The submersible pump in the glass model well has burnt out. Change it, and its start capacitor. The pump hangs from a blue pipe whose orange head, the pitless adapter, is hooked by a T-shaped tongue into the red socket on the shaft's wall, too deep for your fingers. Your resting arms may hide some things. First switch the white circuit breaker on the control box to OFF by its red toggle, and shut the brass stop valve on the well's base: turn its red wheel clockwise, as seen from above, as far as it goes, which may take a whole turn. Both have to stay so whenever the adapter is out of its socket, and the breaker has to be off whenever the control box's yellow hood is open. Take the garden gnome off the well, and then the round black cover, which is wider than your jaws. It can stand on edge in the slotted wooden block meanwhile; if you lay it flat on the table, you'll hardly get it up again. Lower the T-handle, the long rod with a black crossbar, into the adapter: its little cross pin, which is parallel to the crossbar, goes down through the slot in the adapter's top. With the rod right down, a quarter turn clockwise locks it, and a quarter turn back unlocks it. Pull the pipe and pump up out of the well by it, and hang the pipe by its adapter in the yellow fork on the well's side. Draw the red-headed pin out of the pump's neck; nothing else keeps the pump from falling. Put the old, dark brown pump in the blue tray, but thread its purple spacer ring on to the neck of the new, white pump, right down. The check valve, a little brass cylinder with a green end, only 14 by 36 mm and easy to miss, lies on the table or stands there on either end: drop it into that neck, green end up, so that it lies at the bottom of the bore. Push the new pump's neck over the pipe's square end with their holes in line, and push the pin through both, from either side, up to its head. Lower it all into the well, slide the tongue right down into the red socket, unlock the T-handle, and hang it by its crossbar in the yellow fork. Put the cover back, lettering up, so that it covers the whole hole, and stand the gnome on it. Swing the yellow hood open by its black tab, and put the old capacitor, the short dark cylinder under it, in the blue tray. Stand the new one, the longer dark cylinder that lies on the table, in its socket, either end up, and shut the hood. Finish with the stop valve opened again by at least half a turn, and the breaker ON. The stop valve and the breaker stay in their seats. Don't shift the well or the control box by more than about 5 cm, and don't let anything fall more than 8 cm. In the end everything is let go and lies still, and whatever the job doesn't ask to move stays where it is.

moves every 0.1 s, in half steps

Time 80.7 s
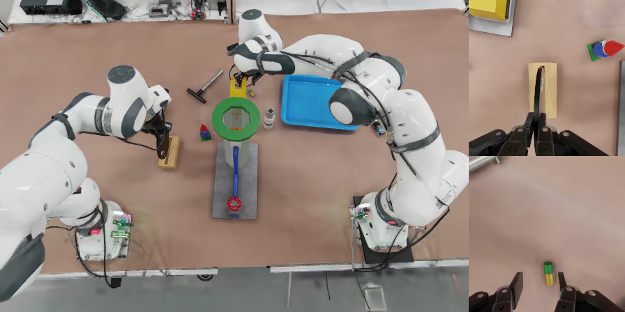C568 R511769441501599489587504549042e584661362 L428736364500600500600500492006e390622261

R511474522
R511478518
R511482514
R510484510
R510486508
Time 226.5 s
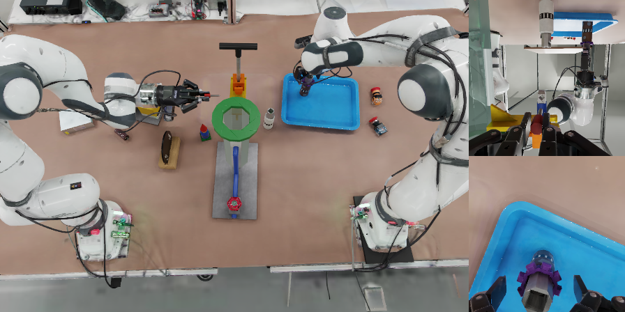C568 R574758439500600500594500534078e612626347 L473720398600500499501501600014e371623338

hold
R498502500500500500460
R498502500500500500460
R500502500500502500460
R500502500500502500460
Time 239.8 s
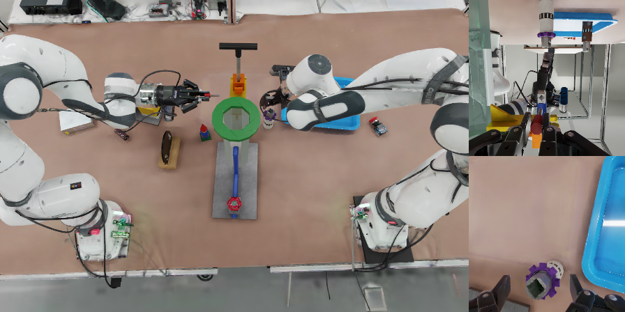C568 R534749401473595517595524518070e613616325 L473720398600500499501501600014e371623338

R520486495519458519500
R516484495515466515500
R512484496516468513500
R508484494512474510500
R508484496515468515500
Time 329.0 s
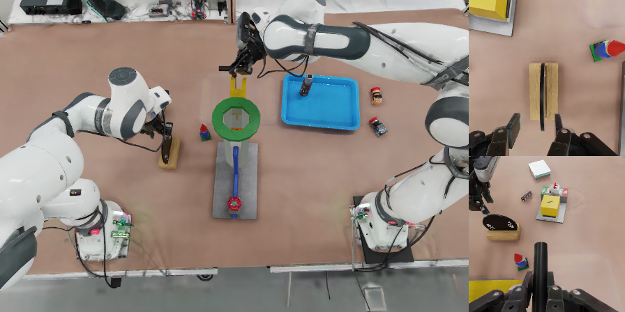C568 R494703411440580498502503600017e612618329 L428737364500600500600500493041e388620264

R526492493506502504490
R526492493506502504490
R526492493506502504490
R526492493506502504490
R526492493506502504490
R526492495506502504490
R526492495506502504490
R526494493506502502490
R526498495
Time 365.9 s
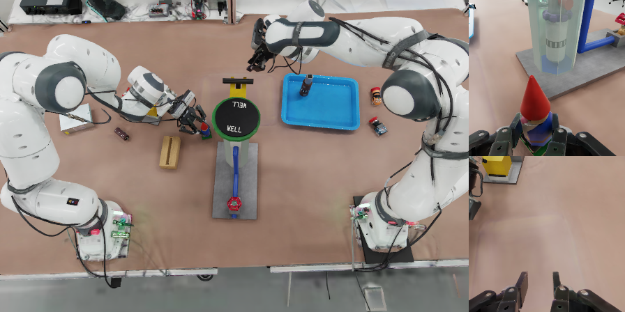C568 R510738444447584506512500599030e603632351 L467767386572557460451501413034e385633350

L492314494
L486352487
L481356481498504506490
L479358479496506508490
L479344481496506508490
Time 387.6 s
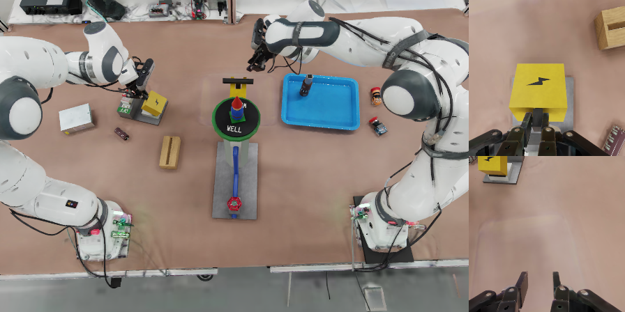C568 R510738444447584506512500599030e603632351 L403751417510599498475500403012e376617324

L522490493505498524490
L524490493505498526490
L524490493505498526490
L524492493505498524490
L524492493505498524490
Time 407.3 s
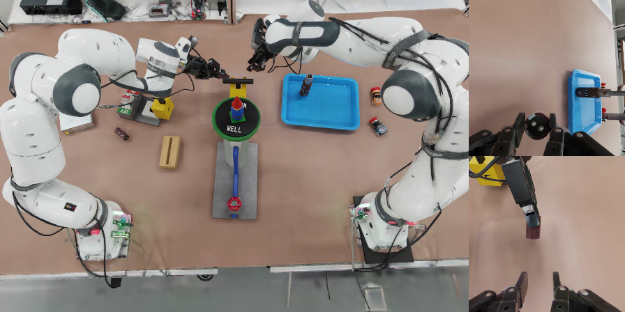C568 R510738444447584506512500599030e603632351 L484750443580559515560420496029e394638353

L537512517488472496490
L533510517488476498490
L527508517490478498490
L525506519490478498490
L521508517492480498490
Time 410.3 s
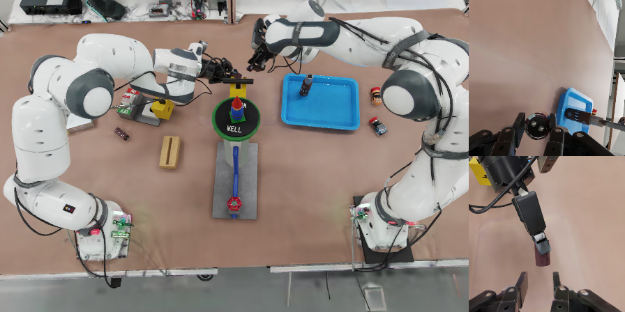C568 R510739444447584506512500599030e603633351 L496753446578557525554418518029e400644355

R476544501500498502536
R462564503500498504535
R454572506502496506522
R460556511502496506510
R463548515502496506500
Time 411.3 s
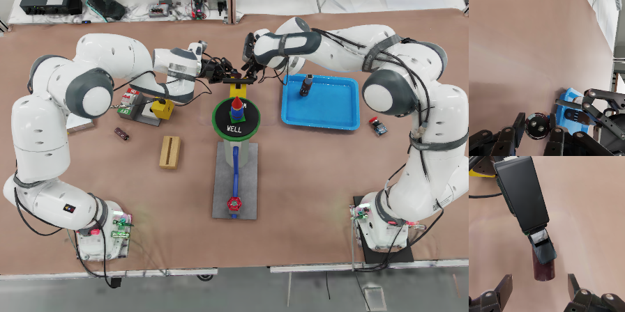C568 R502755444445584505511502599065e597642359 L496753446578557525554418518029e399644355

R478512507
R478514505
R478514505
R476516505
R478512505
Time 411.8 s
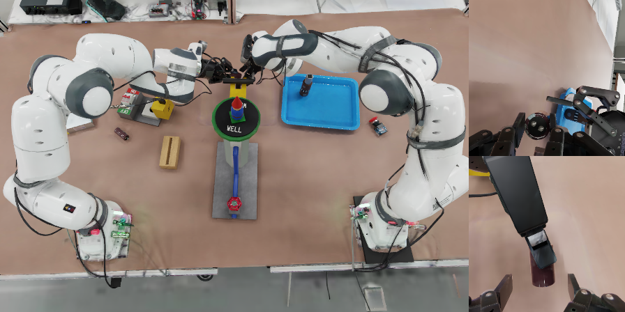C568 R500758444445583504511502599065e596645360 L496753446578557525554418518029e399644355

R482508505
R484502505
R486500503
R488498504
R488498502
R488498502
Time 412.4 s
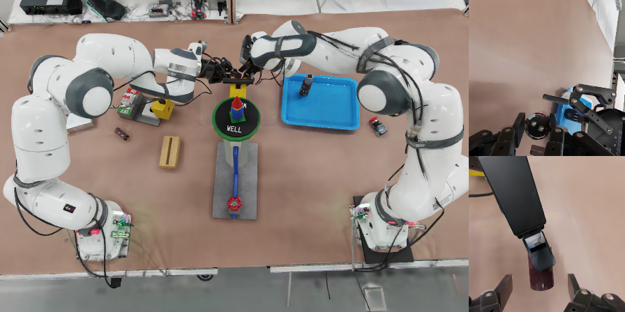C568 R499759444445583505511502599065e596646361 L496753446578557525554418518029e399644355

R488498502
R490500502
R496502504
R500502504
R504502504
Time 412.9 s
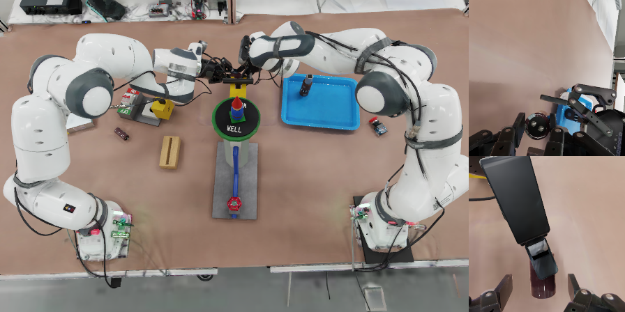C568 R498759444444583505510501599065e595646360 L496753446578557525554418518029e399644355

R504500502
hold
hold
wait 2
R502500500500500498460
R502498500500500500460
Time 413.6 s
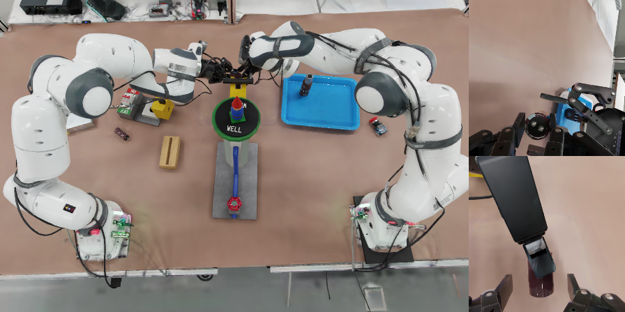C568 R498759445444583505510500599057e595646360 L496753446578557525554418518029e399644355

R502498498500500500460
R502498498500500500460
R502498498500500500466
R502498498500500500471
R502498498500500500471
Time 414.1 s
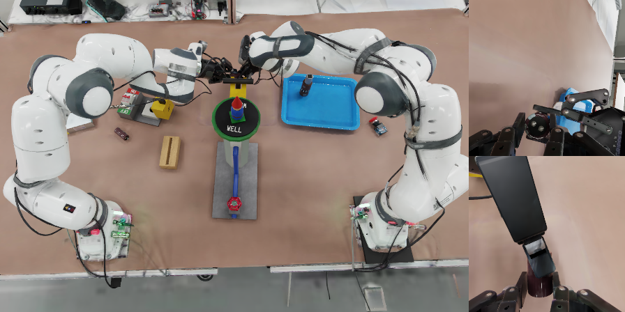C568 R498759445444583506510500599029e594646360 L496753446578557525554418518029e399644355

R502498498500500500471
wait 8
L500500498500500500514
L500500498500500500509
L500500498500500500509
hold
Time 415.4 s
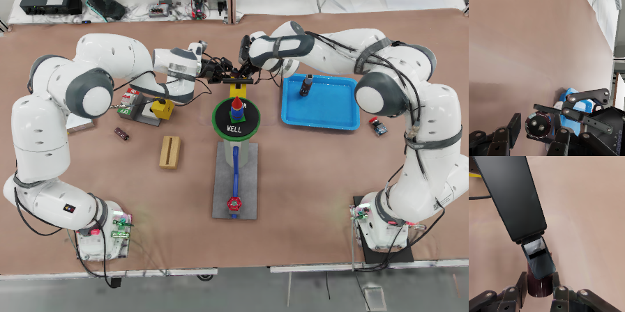C568 R498759445444583506510500599029e594646360 L496753446578557525554418518038e399644355

R500500496
R500500496
R500500496
R500500496
R500500496
R500500496
R500500496
R500500496
R500500496 L474484489502502504500
L451470478502506506500
L441462474502508506500
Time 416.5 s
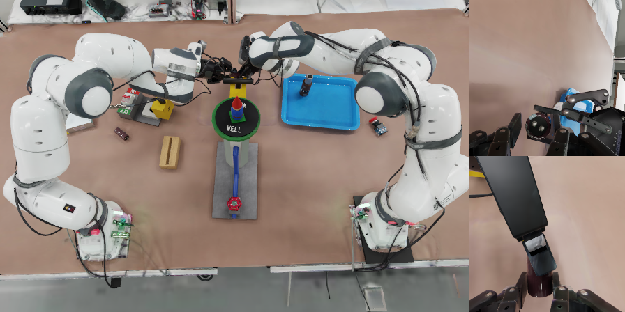C568 R498759445444583506510500599029e594646360 L494752446578557526555418517038e398643354

L421454459504518512500
L410448445505530516500
L412450437503532516500
R530494487500496494490 L410454431499534520500
R557492474501492486490 L413460427499536522500
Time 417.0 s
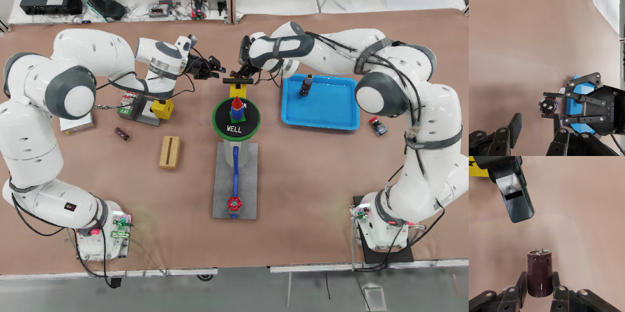C568 R499759444445583505510500599029e595645360 L482746442576563517564423501038e393634349

R565490470501492484490 L428468433497530520500
R583488465501490480490 L434472438497528520500
R594486459501486476490 L438478440497528520500
R602488454501486474490 L438478440497530520500
R581490463501488478490 L448482450495522516500
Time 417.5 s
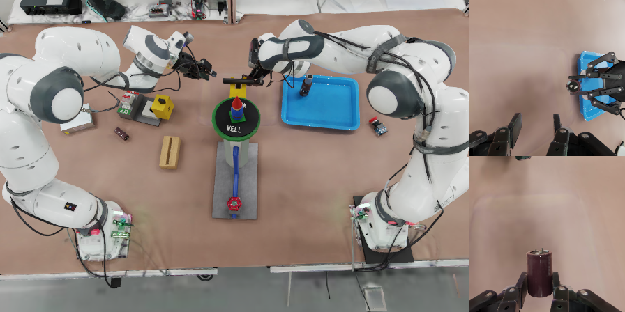C568 R512757439452588503505499600029e599638355 L473742435571571506570431485038e389629343

R581490461501488478490 L446480450495520518500
R584490459501488476490 L444482448497522520500
R592490455501488474490 L440480444497526522500
R575490465501490478490 L448480452495520518500
R577486463501492478490 L446480452495520520500
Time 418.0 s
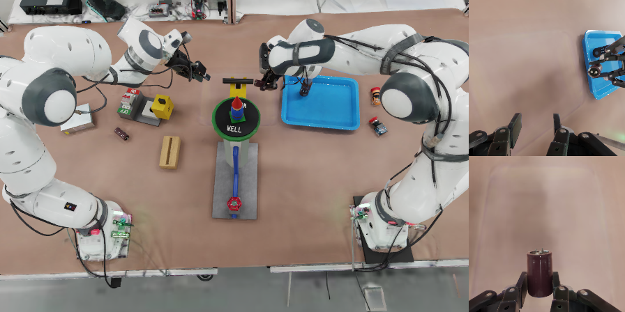C568 R526756432462593501497498600029e603631349 L467740430565576498573437472038e387626340

R581484461501490476490 L442482450497522522500
R592484457501490474490 L436482446499524524500
R575486467501494478490 L446482452497518520500
R577484465501494478490 L444482450497518520500
R581484463501492478490 L440482448499522522500
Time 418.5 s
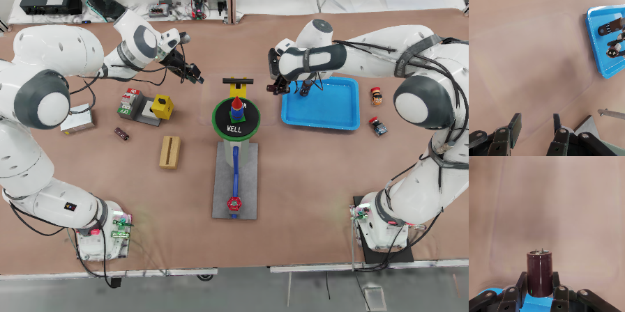C568 R539755426473596500491498600029e607625342 L460738425557582491573445460038e386623336

R590482459501490474490 L434482446499526524500
R573482469501494480490 L442482454499520520500
R575482467501494480490 L442482454501520520500
R579482467503492478490 L438484452501524522500
R591484463503490474490 L432484445503528526500
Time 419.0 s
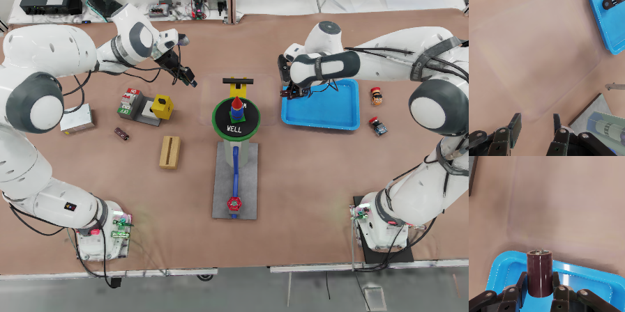C568 R553754419484599499484499599029e612621336 L454737420547587486571453448038e384621333

R571484471503494480490 L442484454501522522500
R571496469503494480490 L438482454503524522500
R573508469503494480490 L432482449503528524500
R577518471503492478490 L428482447505530524500
R559538480503496482490 L418478443507534528500
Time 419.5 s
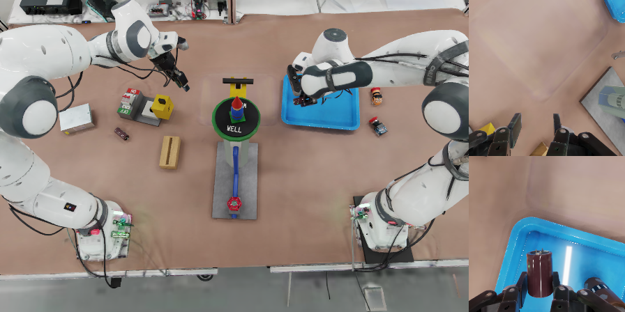C568 R567757412495600498478501598029e615618333 L447735415535592482566462435038e383619329

R538554491504498488490 L408476437507540530500
R518568503506500492490 L402478434509544534500
R508582512506500492490 L400480434509544534500
R501580520504498494490 L400486434511544534500
R497576524504498494490 L400492436511546534500
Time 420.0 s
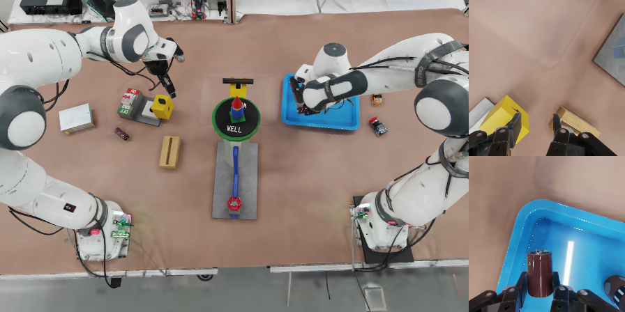C568 R571768409499600499478501598029e613620336 L434733407514597481549477416038e381616322

R493564524 L400500436511546536500
R489554524 L400504438511546536500
R485544523 L402510442511546536500
R483536523 L404512444513546534500
R483526525 L406518449513546534500
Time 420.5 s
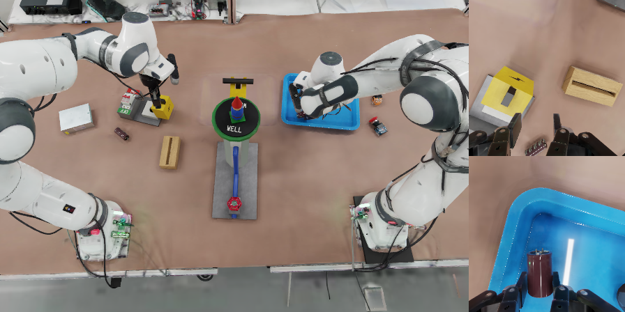C568 R572776409500600499478501598029e609623340 L421737399490598486525488404038e379614315

R483518525 L410524453515546533500
R481512527 L412530457517546533500
R481508527 L413534459517546533500
R481508527e491514522 L415536459517548531500
R481508527e491514522 L417534459517548531500
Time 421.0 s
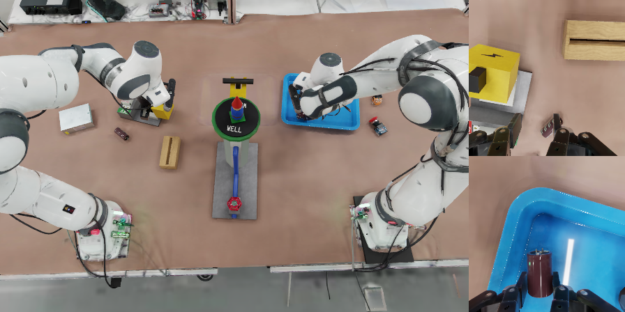C568 R572777408500600499478501598029e608624341 L408746392470595498496497400038e378613310

R483508527 L417532461517548531500
R489508530 L417530461517548531500
R491508530 L419530463517546529500
R491510528 L421530465519544529500
R493510522 L439514476517528521500
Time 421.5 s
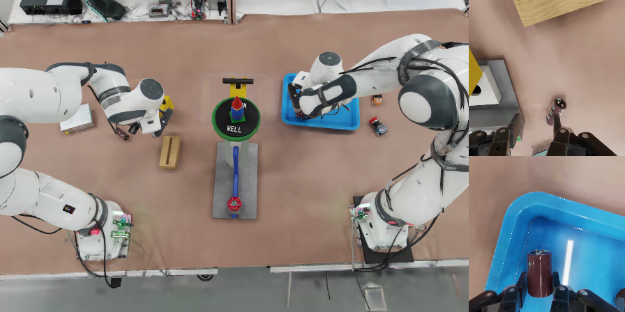C568 R571776409499600499478501598029e609624342 L396756385456588515465498406038e377613308

R493510520 L445510478517526519500
R493508520 L446506486517526517500
R493508520 L446504488517526517500
R493508520 L458500488516516511500
R495508520 L464496491516514509500
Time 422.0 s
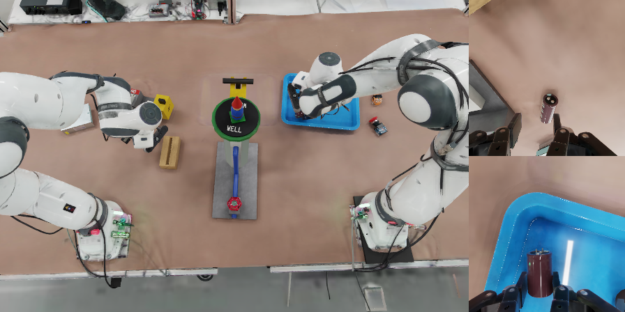C568 R571777410499600499478501598029e608624342 L390761381451583525450497414038e378613308

R495508520 L468494497516514509500
R495508518 L468494499516514509500
R497508516 L470494497516512507500
R497506514 L472496497514510507500
R498504512 L472496499514510507500
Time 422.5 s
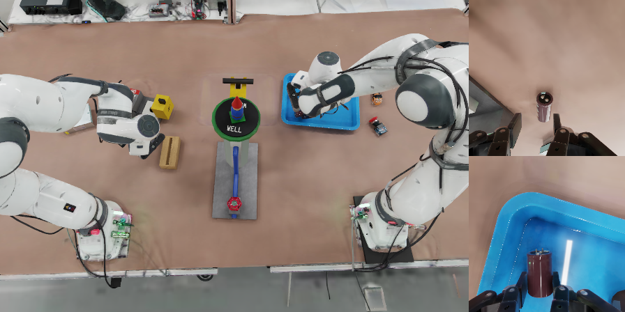C568 R570777411500600500477500597029e608625343 L386763380449580532442496418038e378613308

R498504508 L474496499514510507500
R498502508 L476496501514508505500
R498502506 L482494501512504502500
R498502506 L486492503512500500500
R500502506 L488490508510500500500
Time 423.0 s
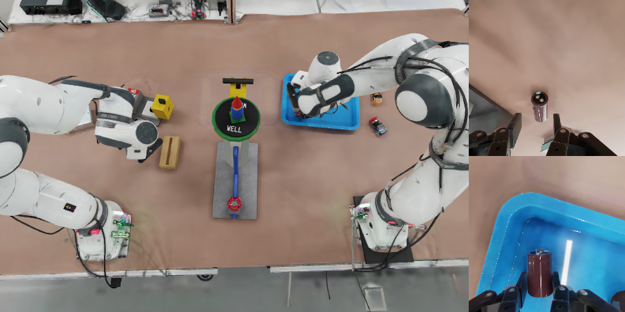C568 R570777411500600500477500597029e608625343 L384764379449578535439496421038e378613308

R500502506 L490490508510500500500
R500502506 L490490508510500500500
R500502506 L490490508510500500500
R500502506 L490490508510500500500
R498502506 L488490508510500500500
R498502506 L490490508510500500500
R498502504 L492490504508500500500
L494490504506500500500
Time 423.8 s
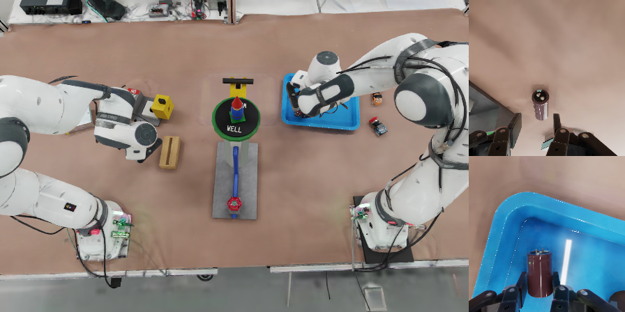C568 R570778412500600500477500597029e607625343 L384764379449578537439498421038e378613308

L494490504
L494490504
L494490504
L494490504
L496490502
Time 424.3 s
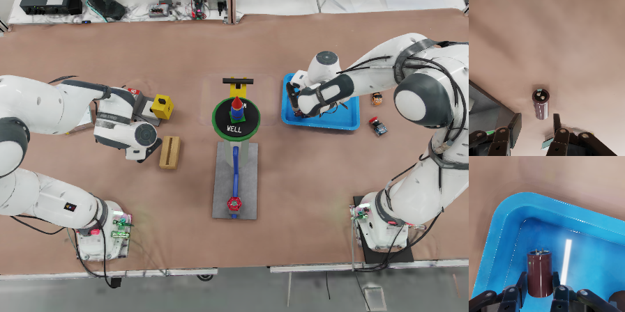C568 R570778412500600500477500597029e607626343 L383764380449577537439498421038e378613308

L496490500
L496492500
L498492502
L498492502
L498492502
L498492502
L498492502
L498492502
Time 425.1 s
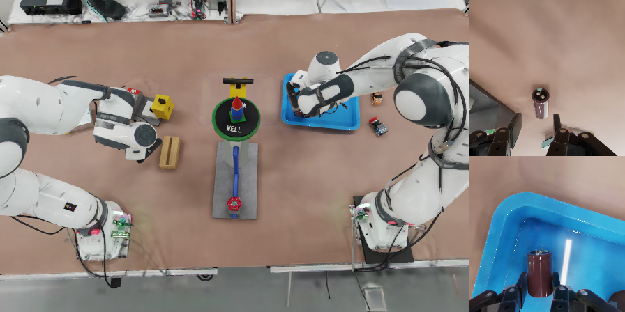C568 R570778412500600500477500597029e607626343 L383763380449577538439499421038e377613308

L498492500
L498494500
L498496500
hold
hold
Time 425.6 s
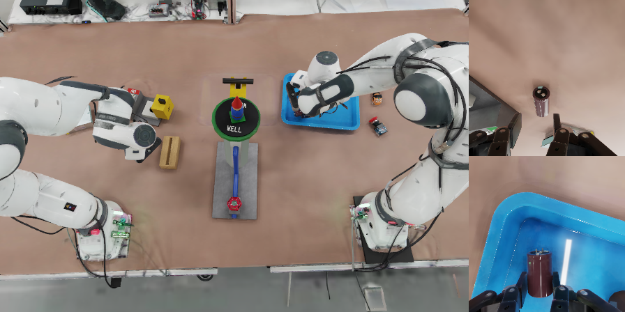C568 R570778412500600500477500597029e607626343 L383763380449577539439500421038e377612307

hold
hold
R500500500500500500525 L498500500500500500522
R500500500500500500525 L498500500500500500522
R500500500500500500525 L498500500500500500520
R500500500500500500518 L498500500500498500509
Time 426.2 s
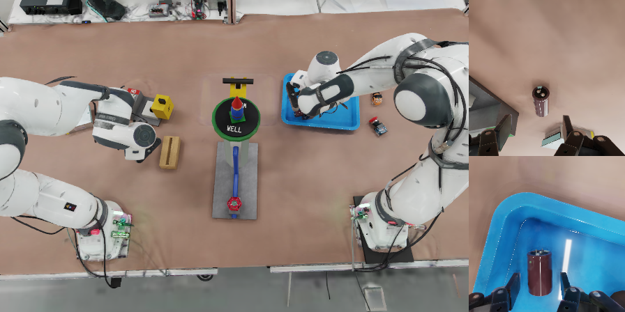C568 R570778412500600500477500597051e607626343 L383763380449577539439499421060e377612307

R500500498500500500505
hold
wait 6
R502470500 L496516502500502500500
R502440500 L492534506
R502432498 L492540506
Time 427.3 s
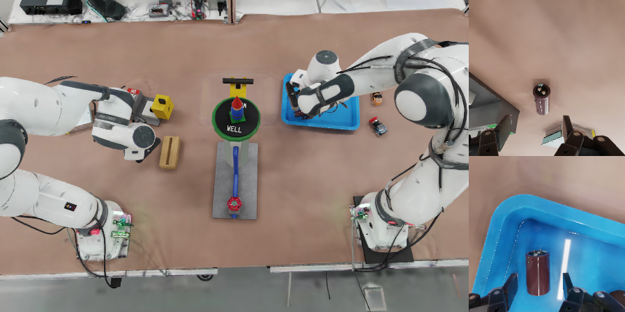C568 R569776413500600501477499597054e608625342 L382763381449576541439501421061e377612307

R504408492 L490552504498502500500
R507392486498502500500 L490560504
R509382484 L490566506
R511406484 L494558506494500498500
R506420458498508500500 L498554512492500498500
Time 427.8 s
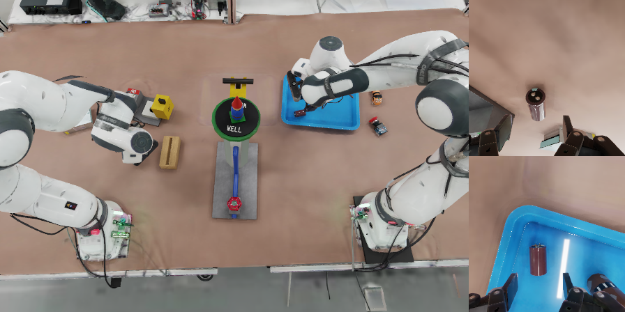C568 R568761413500600501478499598054e614619334 L379767381449575543438502422061e378613313

R500434432498516500500 L499550516494500498500
R495442412498520500500 L499550520494500498500
R490454390498522500500 L497550518494500498500
R488464377498524502500 L495552516492500498500
R489472374498524502500 L495552516492498498500
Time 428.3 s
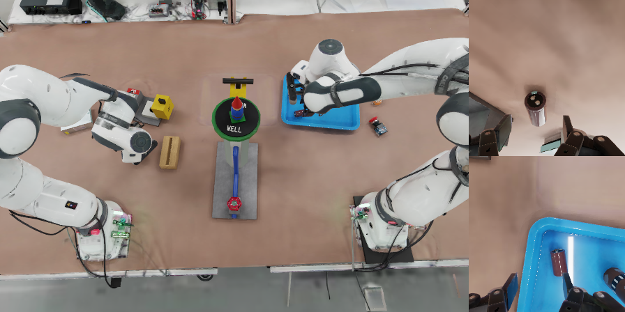C568 R565754401500600501493499600054e619615326 L377770383449575543438502422061e379615318

R498478400498518502500 L500548512492498498500
R498480404500518502500 L502546512492500498500
R496480404500520502500 L502544510494500498500
R490482394502524502500 L502544510494500496500
R491482414502516502500 L502540508494500498500
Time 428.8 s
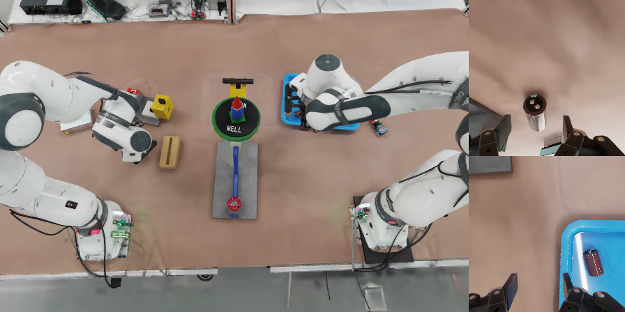C568 R562754386501600500507500600054e623613318 L376773384449575542438502421061e379616322

R491482410502518504500 L502538508494500498500
R493480408502520504500 L504536506494500498500
R490482398502524504500 L506534506494500498500
R493482416502518504500 L506534504494500498500
R491482412502518506500 L506532504494500498500
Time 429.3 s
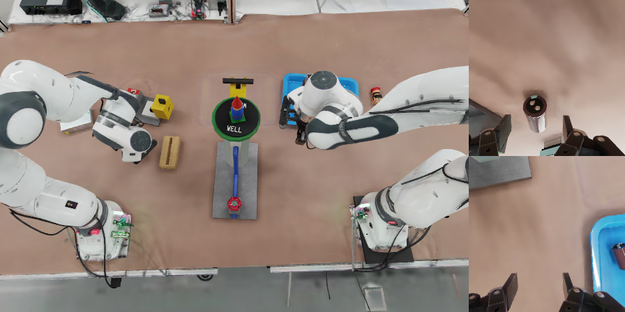C568 R559753372502600501519499598054e626612311 L376773384449575542438502421061e379616323

R491482408502522506500 L504534504494500498500
R488482395502526506500 L504534504494500498500
R491482412500520506500 L504534504492500498500
R487482409500520506500 L504534504492500498500
R483482407500522508500 L504532504492500498500
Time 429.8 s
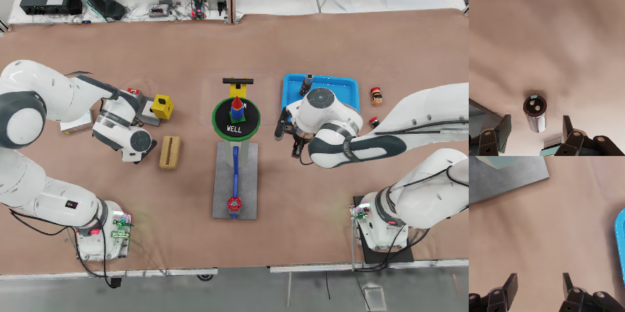C568 R555752359502600502532497595054e629612305 L376773384449575542439502421061e379616323

R480482397500526506500 L506534504492502498500
R485484415500520506500 L506534504492502498500
R483484415500520506500 L506534504492502498500
R479482415498524506500 L506534504492500498500
R471482407498528506500 L506534504492500498500
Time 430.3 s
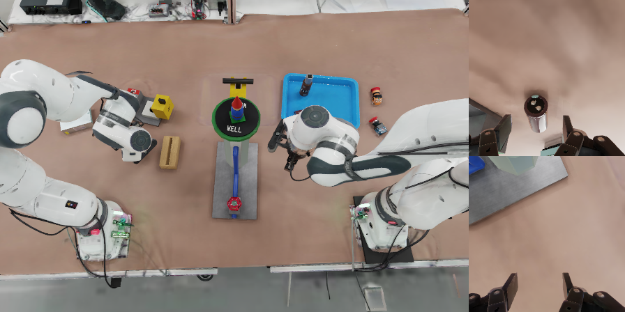C568 R549752345502600503545497589054e630612301 L376773385449575542438502421061e380616323

R481484423498520506500e524504457 L504532502492500498500
R475482423498520504500e519504461 L504530498492502498500
R469480427500524504500 L504528496494502498500
R459478424500528504500 L504526496494502498500
R468480443498522504500 L504526496494500498500
